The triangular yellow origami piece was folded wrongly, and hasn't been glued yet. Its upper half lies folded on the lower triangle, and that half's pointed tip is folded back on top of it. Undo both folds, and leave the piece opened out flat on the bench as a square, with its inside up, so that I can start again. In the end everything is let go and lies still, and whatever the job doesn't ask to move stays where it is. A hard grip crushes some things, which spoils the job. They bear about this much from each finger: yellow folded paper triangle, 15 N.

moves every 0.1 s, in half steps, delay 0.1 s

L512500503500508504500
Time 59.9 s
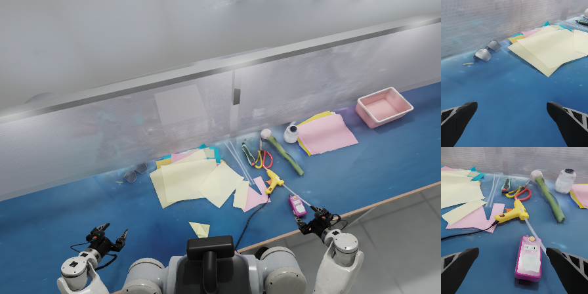C558 R583794346464556574589497546083e564775236 L382796329524557578595501470083e420774222

L524502506499518510500
L525502506499518510500
L524502506499518510500e473476487
L527502507499520512500e467472485
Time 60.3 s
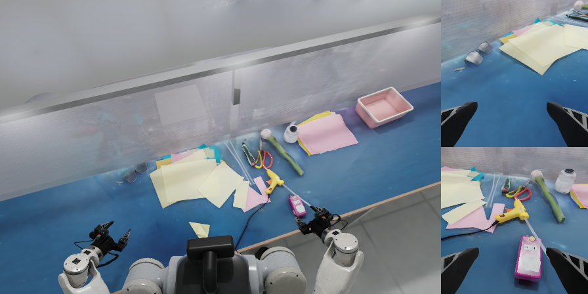C558 R583794346464556574589497546083e564775236 L387796330530559575591507458083e417772222

L529504507497520512500
L522502506499514508500
L520502504499516508500
L526506504499520510500e470478495
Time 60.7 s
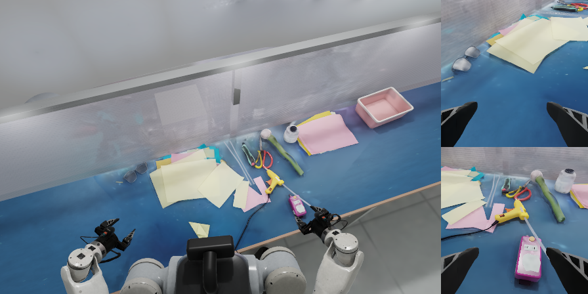C558 R583794346464556574589497546083e564775236 L391796332534562571585513449083e412769220

L529504507499520512500e466474495
L522504502497514508500
L522502504499516508500
L526504504499520510500
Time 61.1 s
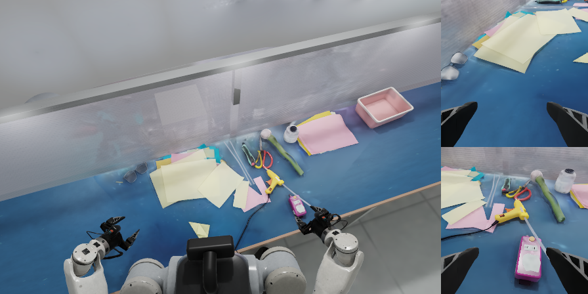C558 R583794346464556574589497546083e564775236 L396797333538565566577518438083e407765220

L530506505499520512500
L522504502499514508500
L522504502499516508500e472478501
L526506504499520512500e465474505
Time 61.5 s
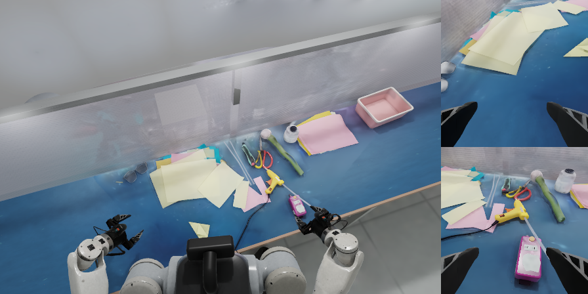C558 R583794346464556574589497546083e564775236 L401798334541568561567522429083e403764221

L530506503497520512500
L522504502499514508500
L522504502499516508500
L526506502499520510500
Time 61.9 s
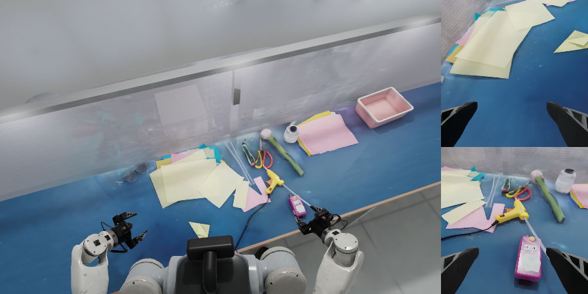C558 R583794346464556574589497546083e564775236 L406799335544571555556526421083e398760223

L530506505499522512500
L522504504499516508500
L522502504499514508500e475482512
L526504504499518510500e470478515
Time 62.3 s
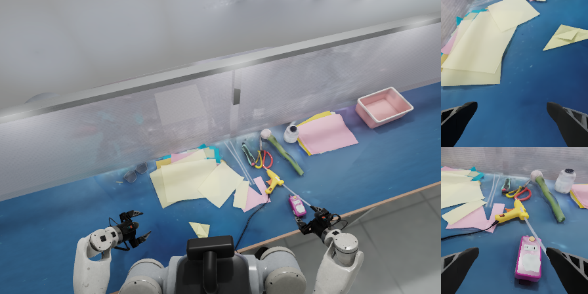C558 R583794346464556574589497546083e564775236 L411800335545575548542529414083e392757226

L530508501499522512500
L522506500499516508500
L522504502501514508500
L524506504501518510500
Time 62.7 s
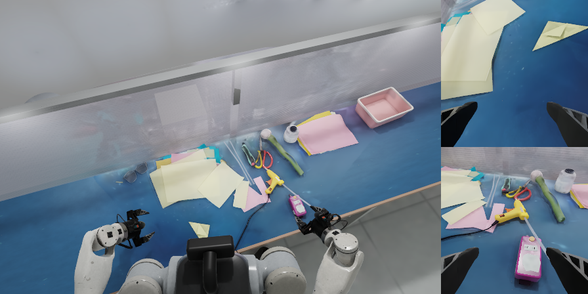C558 R583794346464556574589497546083e564775236 L416801335546579542530530410083e388754229

L530504505499520510500
L522502504499516508500
L522504502501516510500
L526508502501518510500
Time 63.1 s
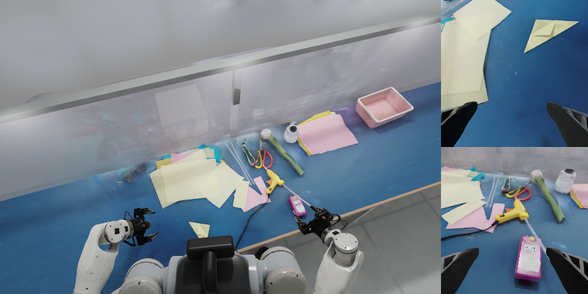C558 R583794346464556574589497546083e564775236 L421803336545582535517531407083e383752234

L530506503501520510500
L522504504499516508500
L522504502499516508500
L524508502501518510500
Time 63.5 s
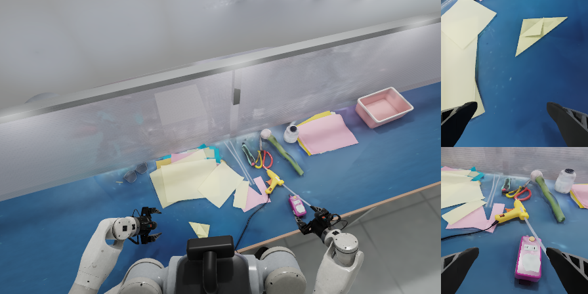C558 R583794346464556574589497546083e564775236 L426804336544585529502532405083e378748240

L528508503501520512500
L522506502499516510500
L522506502499514508500
L524508500499516508500
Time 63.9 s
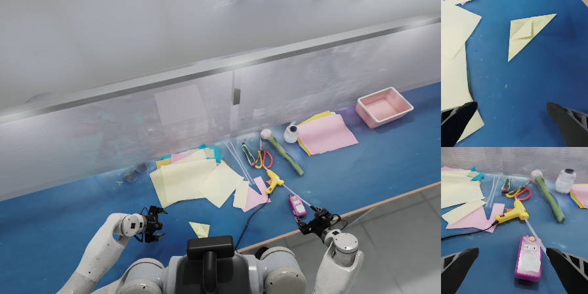C558 R583794346464556574589497546083e564775236 L431806336540589523487531406083e373742249

L526508499499520510500
L522506500501516510500
L522506500501516510500
L526508499499518510500e498512542
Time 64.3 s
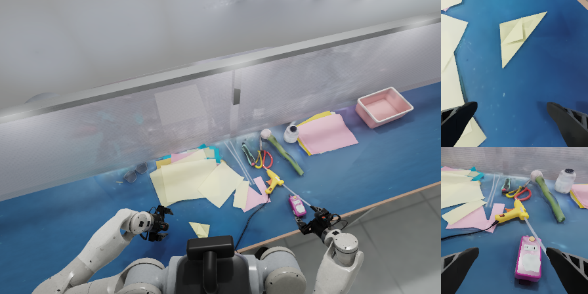C558 R583794346464556574589497546083e564775236 L436808336537591518474529408083e370736258

L520508502499518512500e516580518
L529504507501516506500
L524504506501516506500
L526508501499516508500
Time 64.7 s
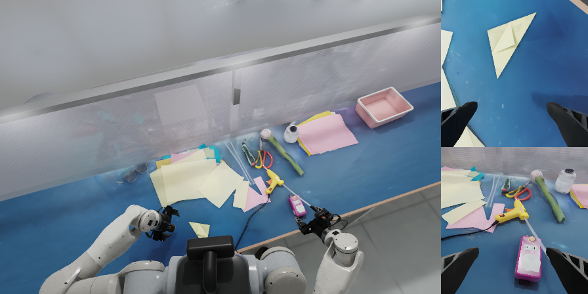C558 R583794346464556574589497546083e564775236 L441810335532594512459526412083e372745265

L528508501499516510500
L524506502501516508500
L524508502501516508500e509514535
L524512500499518508500e508510541
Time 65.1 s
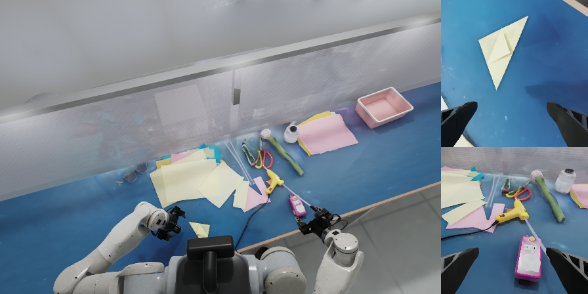C558 R583794346464556574589497546083e564775236 L446812335528596509449523417083e375753270

L524510500499518510500
L522510502501516510500
L526510501501516508500
L524510498499516508500e510500543
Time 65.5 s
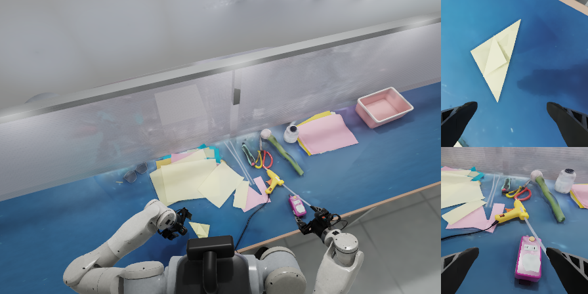C558 R583794346464556574589497546083e564775236 L451814334522597505437518424083e378757278

L524510498499518508500e507494549
L520510500499516510500
L524512498499516510500
L524512498499516510500e516500544
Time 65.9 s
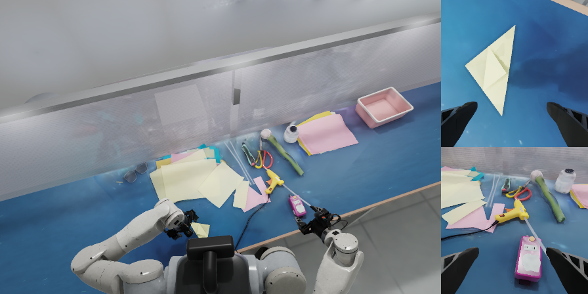C558 R583794346464556574589497546083e564775236 L456817334516599502427513433083e381759286

L522512500499516508500e512488547
L518510502501514508500
L514508499501510506500
L514506499499510506500
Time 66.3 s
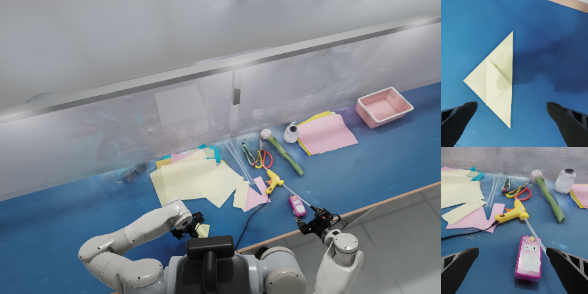C558 R583794346464556574589497546083e564775236 L461819333510599500420508441083e385759294

L514506501499510506500e509484535
L512506501500510504500
L510506501500508504500
L512506499500508504500
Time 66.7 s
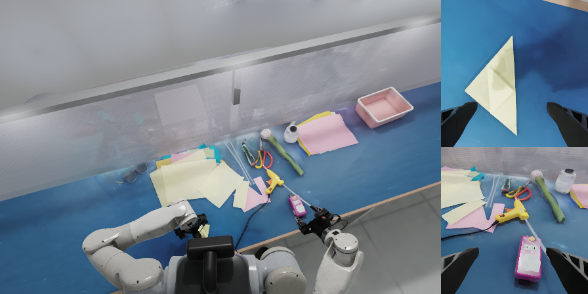C558 R583794346464556574589497546083e564775236 L463820332507600499415505447083e387757300

L510506501502506504500e507478533
L508506501502506504500e505472533
L506504503502506504500
L508502501500504504500
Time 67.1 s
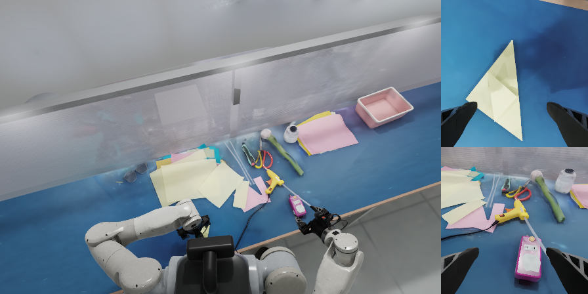C558 R583794346464556574589497546083e564775236 L465822332504600499413503451083e388754305

L504502502
L504502504500502502500e502470524
L504504502500504502500e503462530
L504502504502506504500
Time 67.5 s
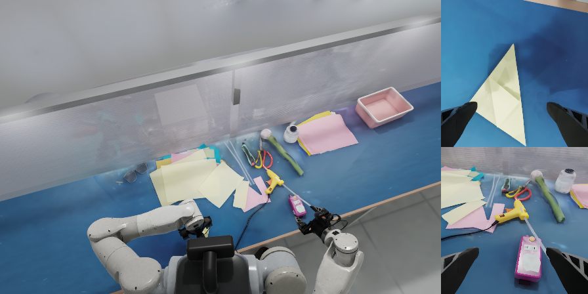C558 R583794346464556574589497546083e564775236 L467822331502600498411501454083e390752308

L506504501
L506504501502504502500
L504504500502504502500e507468527
L506502501500504502500e511460533
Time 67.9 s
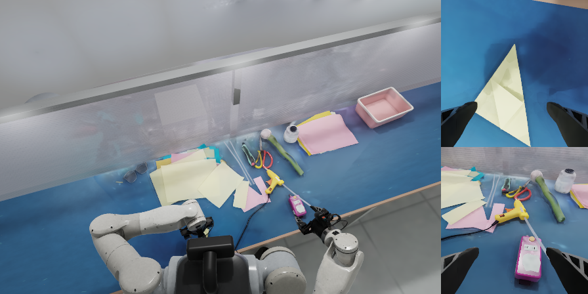C558 R583794346464556574589497546083e564775236 L468824330501600498410500457083e392749312

L503500506502504504500
L506504503500504504500
L504504500
Le504474517
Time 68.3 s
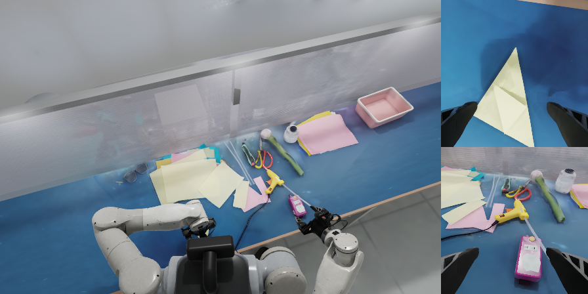C558 R583794346464556574589497546083e564775236 L469824331499600498409498459083e393745316

Le503474514
L497498508
hold
hold
